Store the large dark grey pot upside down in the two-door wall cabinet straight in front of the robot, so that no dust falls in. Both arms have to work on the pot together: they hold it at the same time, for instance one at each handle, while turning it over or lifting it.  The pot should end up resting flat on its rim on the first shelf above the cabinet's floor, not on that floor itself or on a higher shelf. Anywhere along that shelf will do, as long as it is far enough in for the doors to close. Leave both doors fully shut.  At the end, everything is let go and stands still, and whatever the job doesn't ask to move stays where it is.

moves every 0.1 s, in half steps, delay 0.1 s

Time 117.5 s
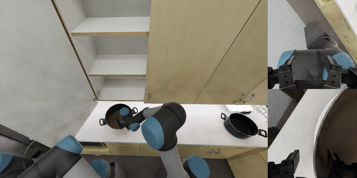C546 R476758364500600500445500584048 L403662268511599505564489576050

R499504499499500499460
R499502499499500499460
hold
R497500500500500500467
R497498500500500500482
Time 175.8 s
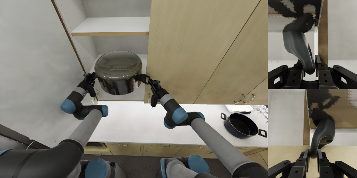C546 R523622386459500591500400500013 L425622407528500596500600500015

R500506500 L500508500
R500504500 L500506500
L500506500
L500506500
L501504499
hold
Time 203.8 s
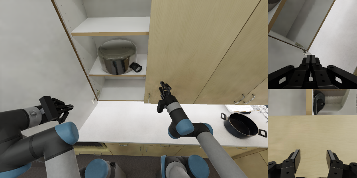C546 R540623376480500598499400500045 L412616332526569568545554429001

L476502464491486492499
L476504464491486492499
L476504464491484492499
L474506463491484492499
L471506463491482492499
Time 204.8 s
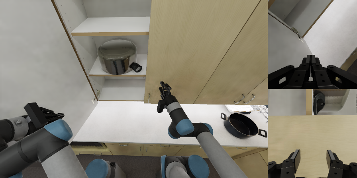C546 R540623376480500598499400500045 L404618321520573565560543433001

L474506466492484490499
L473506464492482490499
L471506463492482490499
L473506464492482490499
L471506463492482490499
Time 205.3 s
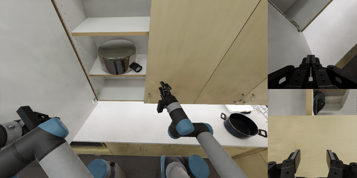C546 R540623376480500598499400500045 L400619316517575564568538437001

L470508465492482490499
L469508463492482488499
L469508463492480488499
L469508463492480488499
L472506466494482489499
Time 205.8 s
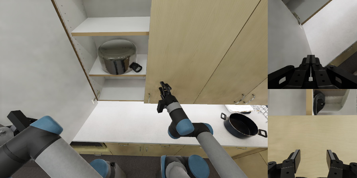C546 R540623376480500598499400500045 L395620310515577562575532443001

L470506467494482489499
L469506466495482487499
L466508466495482487499
L466508466497482486499
L466508466497482486499
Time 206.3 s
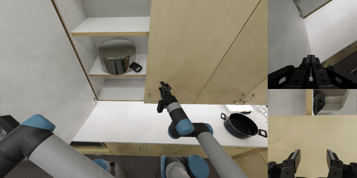C546 R540623376480500598499400500045 L391621305514578561582525449001

L469506469497484486499
L466506472497484486499
L463506472498484485499
L462508473498484485499
L461508472499484483499
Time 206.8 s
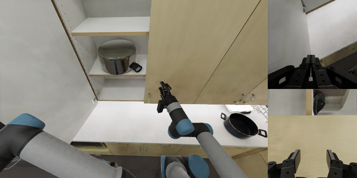C546 R540623376480500598499400500045 L386622300514578561588518456001

L461508472499484483499
L462506473499484483499
L461506478501486484499
L459508479502486483499
L457508482502486483499
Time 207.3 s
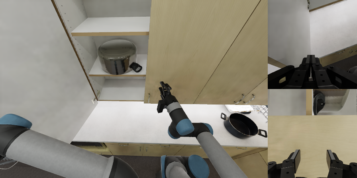C546 R540623376480500598499400500045 L380623296516577562593510463001

L457508482503486481499
L454508482503486481499
L458508483503488481499
L457508488505488480499
L457508491505488480499
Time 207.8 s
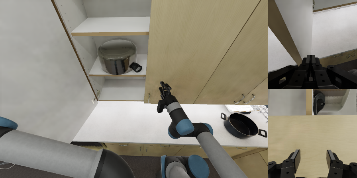C546 R540623376480500598499400500045 L373624293519575564595502470001

L454510494506488478499
L453510495506488476499
L453510495506490476499
L452510499507490474499
L453510504509490473499
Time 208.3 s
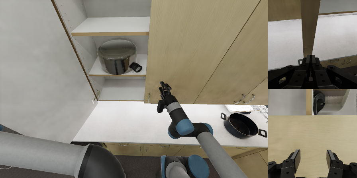C546 R540623376480500598499400500045 L367626292523571567597491476001

L452512508510490471499
L455512511510490471499
L457512515510490468499
L460512520510492466499
L461512524511492464499
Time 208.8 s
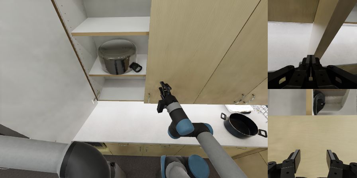C546 R540623376480500598499400500045 L360627294530563571595478480001

L467510524510494468499
L472510528507494469499
L476510529507496469499
L480508531507496469499
L483508530506496470499
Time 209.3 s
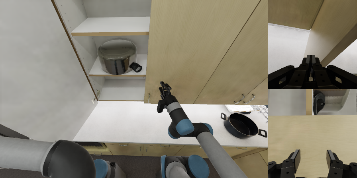C546 R540623376480500598499400500045 L355629297538554575591463481001

L486506525506496476499
L491506524505498477499
L494506524503498479499
L495506523502498477499
L498506523502498477499
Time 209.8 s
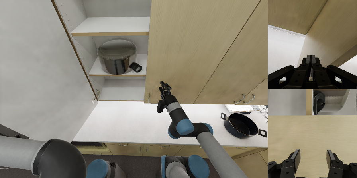C546 R540623376480500598499400500045 L354630301543547577586452481001

L498506520502498480499
L498506520502500480499
L498506517502500483499
L501504517501500484499
L503504514502500486499
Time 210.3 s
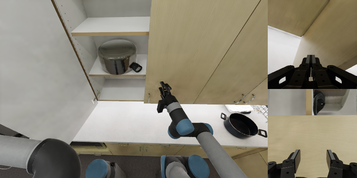C546 R540623376480500598499400500045 L354631304548542577580443481001

L505504513501500487499
L503504511501500487499
L505504510501500490499
L503504508501500490499
L503502508501500490499
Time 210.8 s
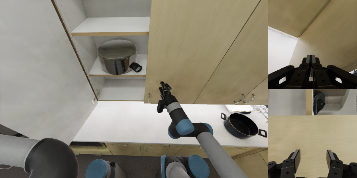C546 R540623376480500598499400500045 L354631305550538578576438481001

L503502508501500490499
L503502508501500490499
L503504508501500490499
L503504508500500492499
L503504508500500492499
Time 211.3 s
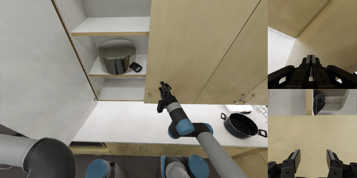C546 R540623376480500598499400500045 L355631306552536578573434481001

L505504510500500492499
L505504510500500492499
L503504508500500492499
L503504506501500493499
L502504504
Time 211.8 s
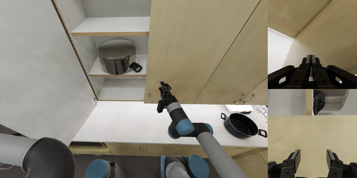C546 R540623376480500598499400500045 L356631307553534577571432481001

L500504503
hold
hold
hold
hold
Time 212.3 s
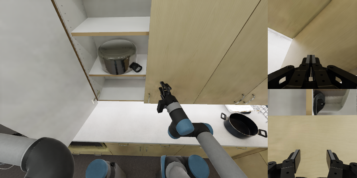C546 R540623376480500598499400500045 L356632308554532578569430481001

hold
L510504507497502489499
L520506513496504478499
L525508517494504471499
L533508517494504462499
L539508514492504458499
L542508511491502457499
L544506505491500459499
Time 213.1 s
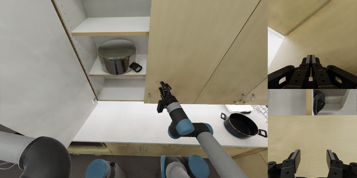C546 R540623376480500598499400500045 L360633310560525576557420481001

L545506501493498461499
L547504496493496464499
L546504494491496465499
L548502492493494469499
L548500489492494473499
